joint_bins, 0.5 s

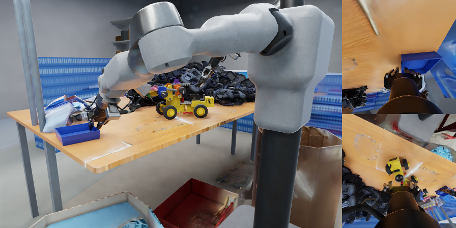R joints 84 43 -114 124 -33 26 -33, 463 -136 169, 46 18 -87, -36 93 1, 63. L joints 13 -14 35 -94 100 -29 8, 595 430 19, 71 -5 -71, 18 98 11, 22. Camera -249 853 295, 67 -71 -23, -73 -68 0

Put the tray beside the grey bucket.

128 128 128 128 128 128 128 187 128 128 128 128 128 131 127 0
